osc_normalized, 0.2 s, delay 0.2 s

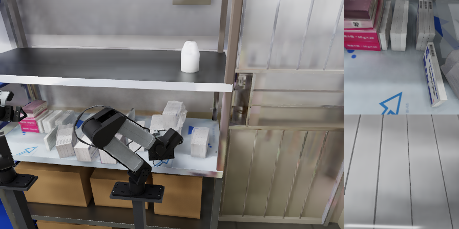R 223 -339 53, 79 19 -58, 25 -97 2, 68. L 189 325 230, 83 1 -55, 2 -100 2, 98. Camera -750 -506 783, 88 10 -47, 11 -99 0

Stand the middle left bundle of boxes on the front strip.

[-0.001, 0.002, -0.004, -0.004, -0.006, -0.009, 0.44, 0.000, 0.000, 0.000, 0.000, 0.000, 0.000, -1.00]
